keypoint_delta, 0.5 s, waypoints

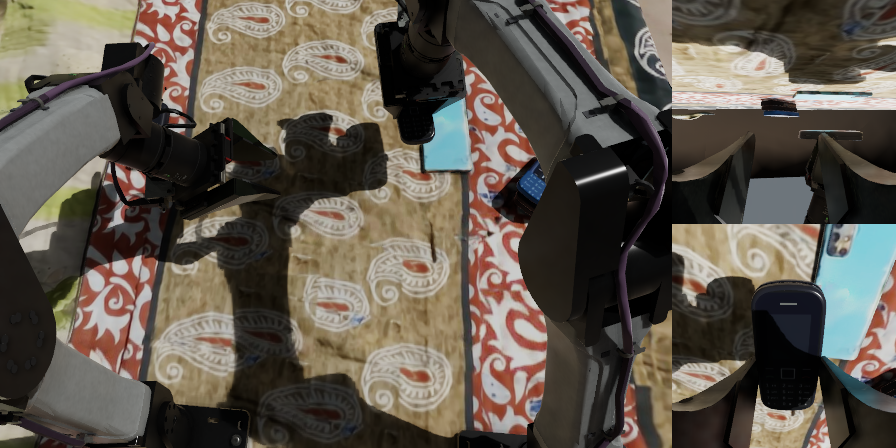R 84 549 377, -5 95 32, 99 2 12, 48. L -115 561 280, 59 81 6, -10 0 100, 52. Camera 646, -4 94 35, 100 4 0

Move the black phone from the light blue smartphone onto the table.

R412524412552502506464500494 L500500500500500496500500505
